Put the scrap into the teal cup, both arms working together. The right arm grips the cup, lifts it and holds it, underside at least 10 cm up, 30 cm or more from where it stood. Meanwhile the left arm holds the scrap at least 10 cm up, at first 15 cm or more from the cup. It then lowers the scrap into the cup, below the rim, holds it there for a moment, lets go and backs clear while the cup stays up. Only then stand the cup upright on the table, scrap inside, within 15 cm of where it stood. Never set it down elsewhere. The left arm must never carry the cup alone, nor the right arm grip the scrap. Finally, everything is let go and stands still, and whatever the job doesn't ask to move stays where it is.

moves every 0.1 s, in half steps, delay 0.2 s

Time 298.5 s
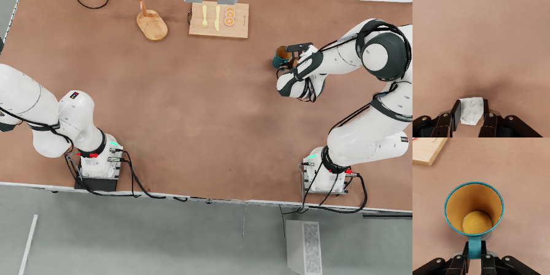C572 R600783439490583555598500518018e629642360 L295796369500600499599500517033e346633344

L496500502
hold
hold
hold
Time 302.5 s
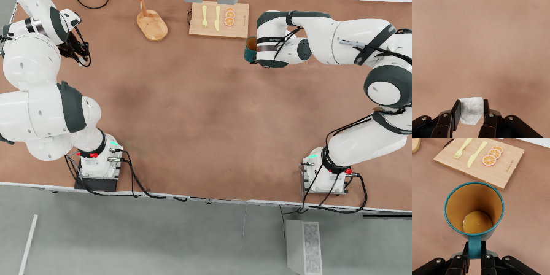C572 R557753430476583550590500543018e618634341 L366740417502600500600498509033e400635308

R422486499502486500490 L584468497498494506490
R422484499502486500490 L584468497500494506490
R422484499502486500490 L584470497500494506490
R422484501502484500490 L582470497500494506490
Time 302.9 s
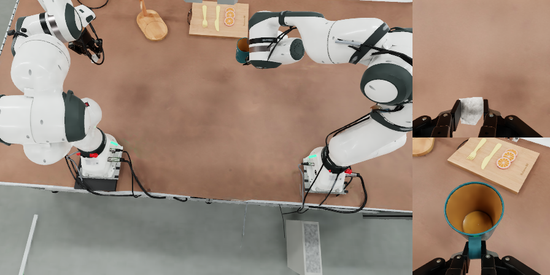C572 R547752428472583548588501548018e616636344 L381738419502600500600498508033e401636306

R422486501502484500490 L582470497498492506490
R422486501502486500490 L582472497498492506490
R422486499502486498490 L582474499498492506490
R420486499502486498490 L584476499498494504490
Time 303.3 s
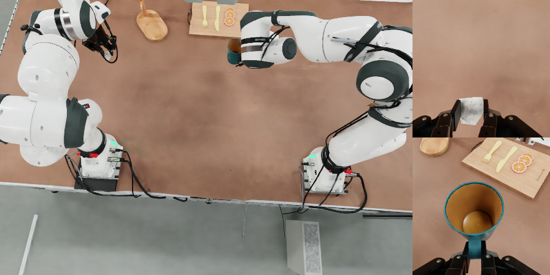C572 R538752427469583546584501554018e613638347 L395735421502600501600498507033e401636304

R418486499502484500490 L584478501498494504490
R418486501502484500490 L584480503496494502490
R420486501504484500490e465526522 L586482505496494502490
R422486503504486500490e463528520 L589484507494494502490e508494526
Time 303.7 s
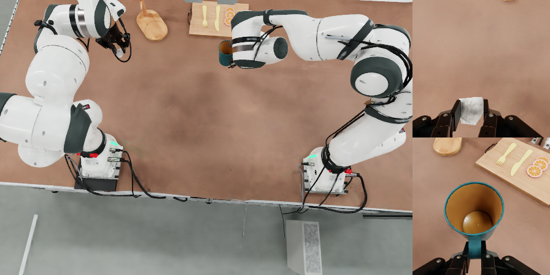C572 R528752425466583544580501559018e610641351 L409733422500600502600499506033e402637304

R420484499504486500490 L589486507494494500490e506492532
R424484499502486500490 L585486507494494500490
R430484500502488500490 L573488508494492502490
R442486503500490500490 L555488507494492502490
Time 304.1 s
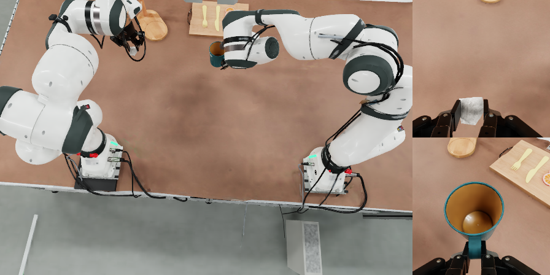C572 R518751423463583542576501565018e607644353 L425731423501600503600499505033e403636306

R450486503500492500490 L543490507494492502490
R456486503500494500490e476518507 L530490506494492502490
R460486500500494500490e476514501 L522492505494492502490
R464484500 L516494503494492504490
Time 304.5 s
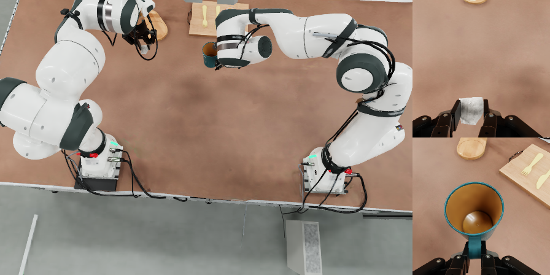C572 R512751423462583541574500568018e604647356 L435730424501600503600498504033e403635309

R472482504 L506494502494492504490
R476484503 L502494502494490504490
R480484503502496502490 L500494502496490506490
R480486505 L502494502496492506490
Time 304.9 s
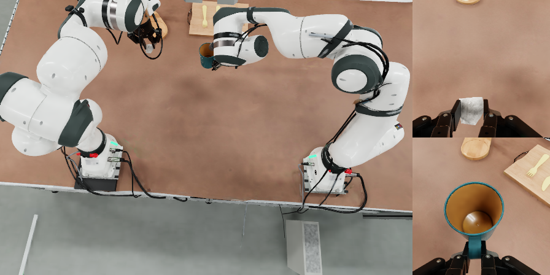C572 R509751422462583540573500569018e602648356 L439729424502600502600497504033e403635311

R480484505 L502494502496492506490
R480484505 L500494502496492506490
R480484505 L494496502496492506490
R482484505e487502491 L488496503496492506490
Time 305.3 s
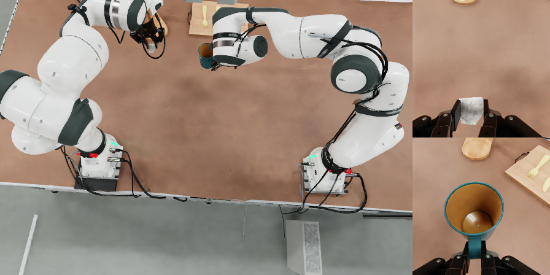C572 R509751422462583540572500569018e601648356 L442729425503600502600497504033e403635312

R482486505e487502491 L484496501496492506490
R484486507 L482496501496492506490
R488486505 L482498501496492506490
R494492500 L484498501496494506490
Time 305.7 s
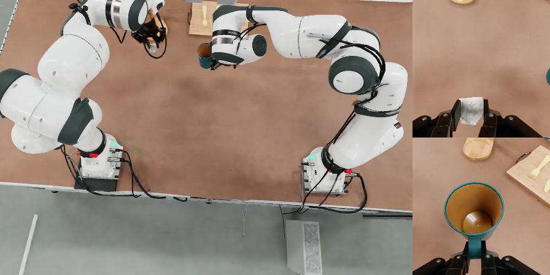C572 R507750423461583540572500570018e600649356 L442729425503600502600497505033e403635313

L486498501498496506490
L490498501498498506490
L494500500
hold
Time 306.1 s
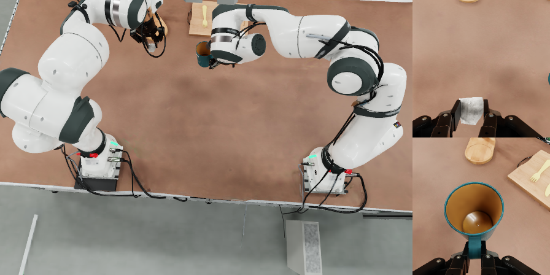C572 R506749423461583540572500570018e599649355 L441729425501600500600499508033e404635313

hold
hold
hold
hold
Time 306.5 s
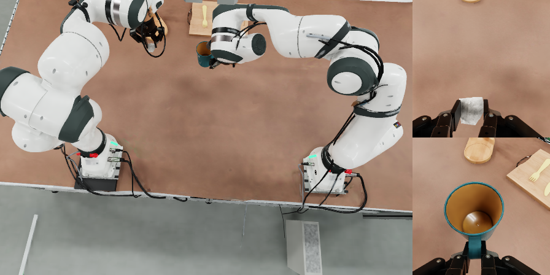C572 R506749423460583540572500570018e599649355 L440729425500600500600500508033e404634314

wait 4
L508500502
L518500503
L542500505498496500490
L563500508496492498490
L581500511494490498490
L589500513492490496490
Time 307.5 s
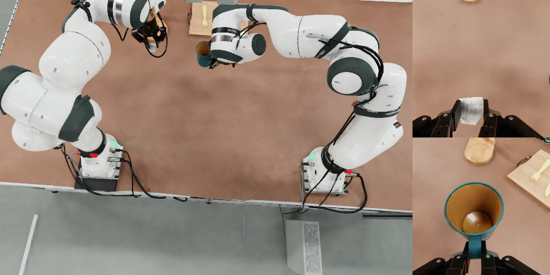C572 R506749423460583540572500570018e599649355 L445729425499600500600501510033e404634316

L593498512490490495490
L595498512490490495490
L597498512490490493490
L597496510490490493490
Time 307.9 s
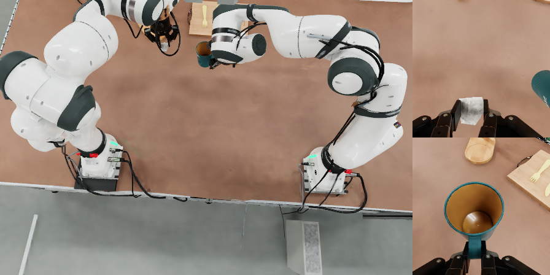C572 R506749423460583540571500570018e600649355 L458729427499600498599501515033e404633325

L597496508490490493490
L593496506490490495490
L590502505490490499490
L596510502490488499490
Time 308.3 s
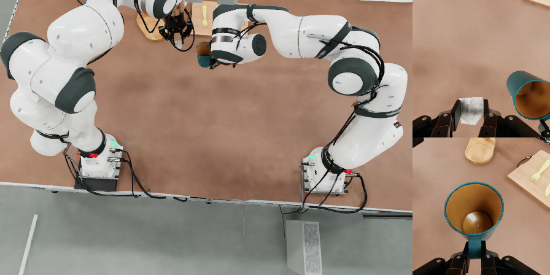C572 R506749423460583540571500570018e600648355 L472728430503600494598498520033e406634335

L593524506492488502490
L585538513496488506490
L571548514498490508490
L561554514498492508490
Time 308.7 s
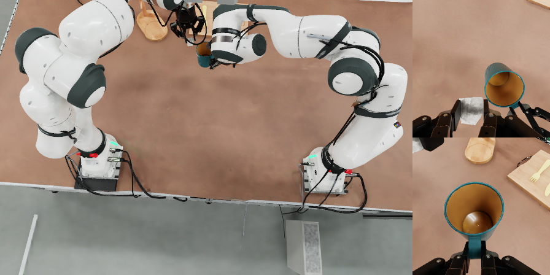C572 R507749423460583540571500570018e600648355 L485724429508599488597495525033e412637339

L551554513498494506490
L543550511498494504490
L537546510498496502490
L533542508496496502490
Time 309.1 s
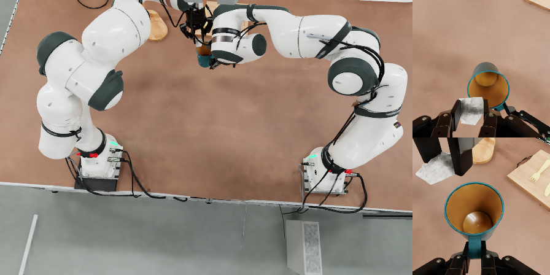C572 R507749423460583540571500570018e600648355 L492727430506599489596497527033e420642340

L528540506
L526542506
L526546506
L526550504
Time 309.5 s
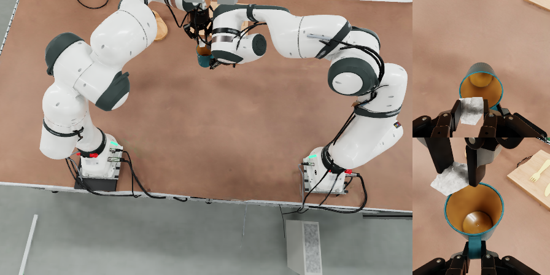C572 R507749423460583540571500570018e600648355 L494728431506599488596497528033e423644341

L522546505
L518542505
L514538505
L514536503
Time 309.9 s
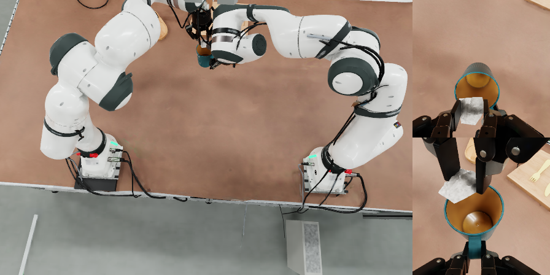C572 R507749423460583540571500570018e600648355 L496730431506599488596498528033e424645342

L512536503
L510534503
L506530504
L502520504
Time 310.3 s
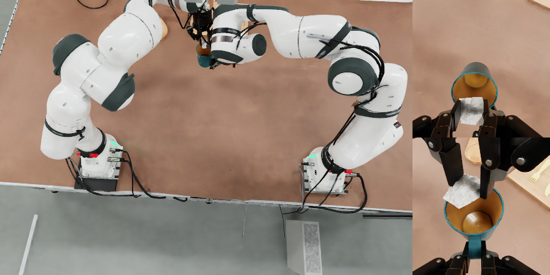C572 R507749423460583540571500570018e600648355 L497732431507599487596498530033e426647342

L500508502
L496498502
L496492500
L496492498
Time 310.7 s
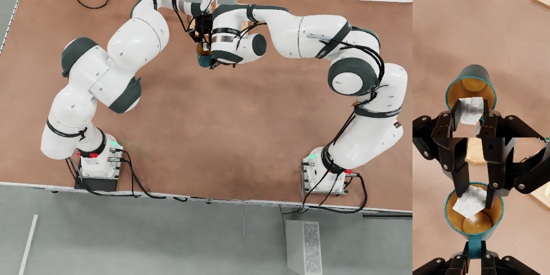C572 R507749423460583540571500570018e600648355 L498735432504599487596499529033e429649342

L498494496
L500498492
L502498492
L502498492
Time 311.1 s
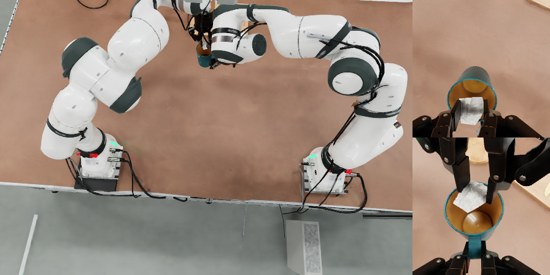C572 R507749423460583540572500570018e600648355 L498735432505599488596499529033e429649342

L502498492
L500498494
L500498494
L498498494
L498498496
L498500496
L498500496
L498502496
L498504496
L498504496
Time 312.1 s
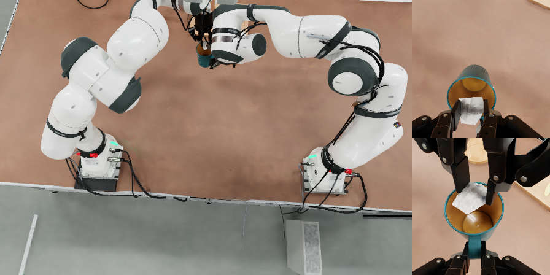C572 R507749423460583540572500570018e600648355 L498734432505599487596499529033e429649342

hold
hold
L502506502
L502512504
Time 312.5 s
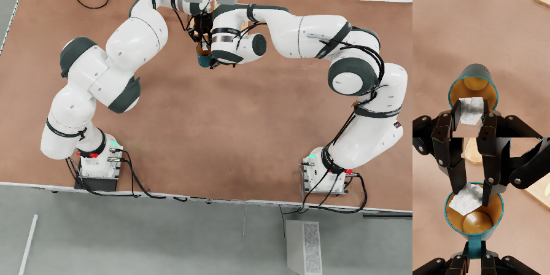C572 R507749423460583540572500570018e600648355 L497735431505599486596499529033e428649342

L502512504
L504516506
L504518506
L504518508
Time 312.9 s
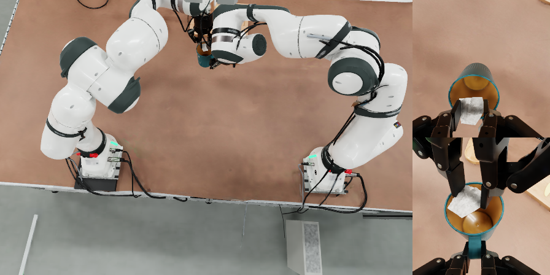C572 R507749423460583540572500570018e600648355 L497736430505599486596499529033e428649341

L504520508
L505522510
L505520510
L505522512
